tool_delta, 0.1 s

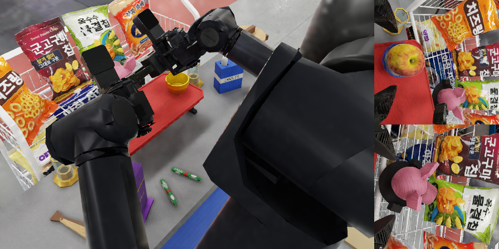R -163 610 825, -61 64 47, 56 -7 83, 94. L -198 557 566, -41 70 58, 82 0 57, 94. Camera 726, 0 71 70, 100 0 0

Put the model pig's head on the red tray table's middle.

R503490526484509522499 L500500500500500500499
